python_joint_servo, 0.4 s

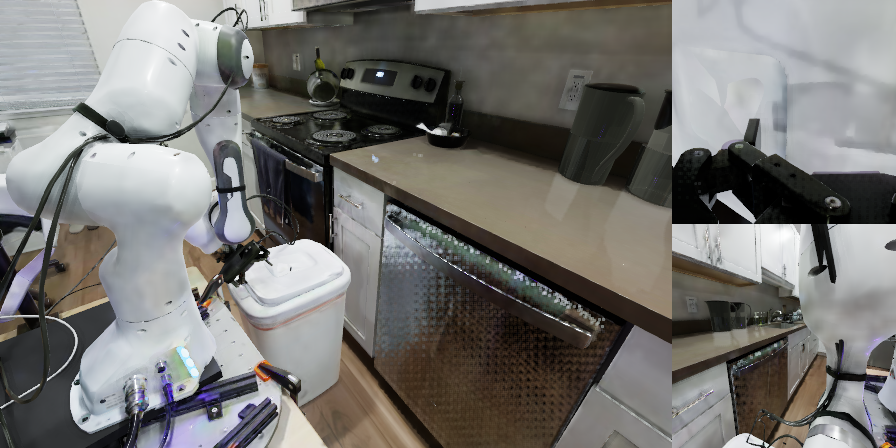R joints 44 48 8 -129 -122 143 83, 318 320 -308, 56 -3 -83, -83 5 -56, 87. Camera -21 -498 360, 54 68 -49, 78 -63 0
arm.servo_j([0.762, 0.838, 0.137, -2.256, -2.127, 2.490, 1.442])
arm.gripper.move(0.087)

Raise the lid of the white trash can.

arm.servo_j([0.791, 0.604, 0.149, -2.419, -2.022, 2.385, 1.378])
arm.gripper.move(0.088)
